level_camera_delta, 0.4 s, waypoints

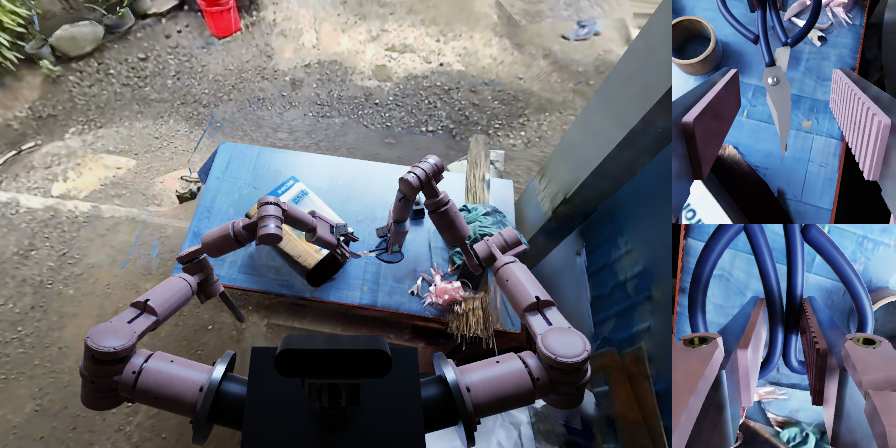R 168 1073 529, -1 100 0, -11 0 99, 18. L 58 1023 505, 64 77 5, 8 0 -100, 46. Camera 1269, 0 87 50, 100 0 0

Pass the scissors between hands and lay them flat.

R500500500500500500482 L533549511499504500499
